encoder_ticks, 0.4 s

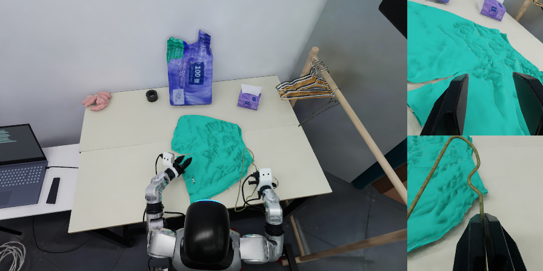R joints -7 -30 -18 -33 30 66 9, 334 -211 88, 86 15 -48, 16 -99 -1, 3. L joints -24 17 15 -12 -35 58 -20, 377 113 112, 81 -54 -23, -40 -79 47, 41. Camera -93 5 1058, 53 3 -85, 6 -100 0
1970,1711,1838,1672,2393,2799,2149,3,1773,2239,2214,1910,1651,2703,1818,41

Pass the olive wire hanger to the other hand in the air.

1878,1592,1936,1852,2378,2589,2371,0,1613,2184,2284,2055,1545,2868,1840,40
